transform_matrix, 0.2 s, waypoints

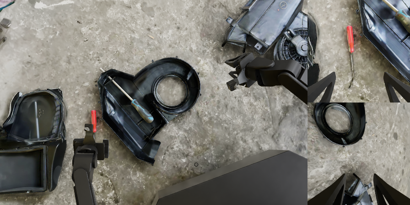R 531 -146 273, 45 43 -78, 83 12 55, 45. L 455 403 147, 37 -16 -91, -37 -93 1, 79. Camera 373 196 1465, 11 -4 -99, -34 -94 0
right matrix: -0.327 0.830 0.453 0.531 0.897 0.120 0.426 -0.146 0.299 0.545 -0.783 0.273; gripper: 0.045
left matrix: 0.852 -0.368 0.373 0.455 -0.331 -0.930 -0.161 0.403 0.406 0.013 -0.914 0.147; gripper: 0.079

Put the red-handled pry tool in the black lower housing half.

right matrix: -0.343 0.823 0.453 0.530 0.890 0.130 0.438 -0.145 0.301 0.553 -0.777 0.273
left matrix: 0.861 -0.368 0.352 0.439 -0.337 -0.930 -0.149 0.417 0.382 0.010 -0.924 0.115; gripper: 0.080
